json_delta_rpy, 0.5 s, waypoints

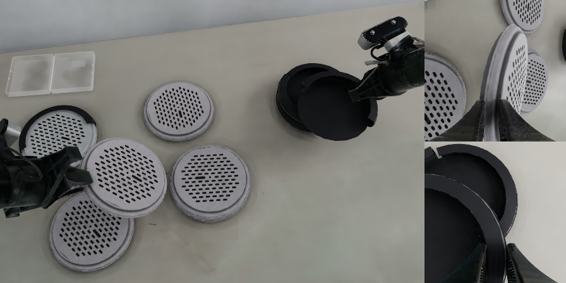R 432 -396 109, 46 17 -87, 34 -94 0, 19. L 299 134 144, 32 -57 -76, 14 -76 63, 14. Camera 7 -28 709, 50 -8 -86, -16 -99 0

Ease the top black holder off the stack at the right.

{"right": {"position": {"x": -105.9, "y": 36.1, "z": -29.7}, "rotation": {"roll": 0.7, "pitch": 0.0, "yaw": -1.5}, "grip": 0.00}, "left": {"position": {"x": -6.5, "y": -96.0, "z": 18.4}, "rotation": {"roll": -4.3, "pitch": -2.2, "yaw": 8.6}, "grip": 0.00}}
